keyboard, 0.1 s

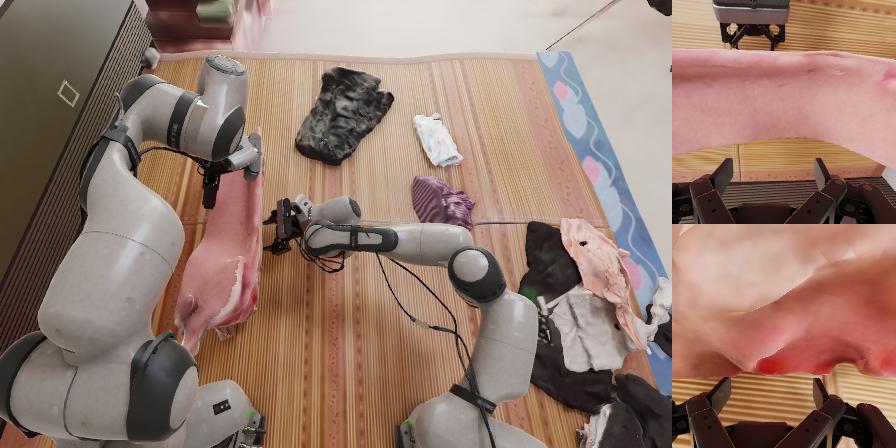R -228 1058 471, -85 53 -4, -9 -7 99, 89. L -297 729 439, -34 93 -17, 9 -14 -99, 89. Camera 1134, 1 90 44, 100 -2 0

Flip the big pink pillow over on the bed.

R> a7 s3 x1 L> a6 s3 x1
